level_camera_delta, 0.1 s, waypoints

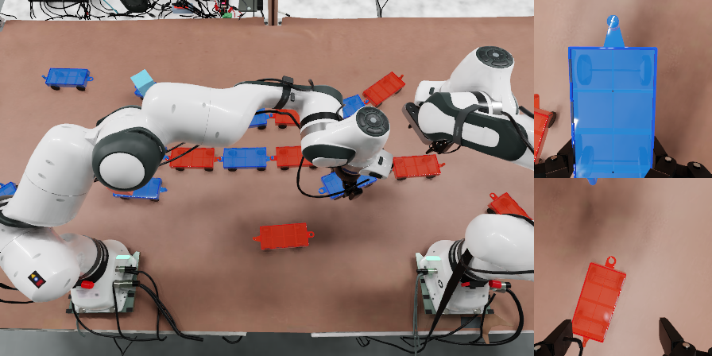R 448 866 438, 0 100 -1, -40 0 91, 89. L 208 904 310, 3 100 -4, 38 -4 -92, 72. Camera 1041, -1 94 34, 100 1 0

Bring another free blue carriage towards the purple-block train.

R500500500500500500501 L515565500504494503460
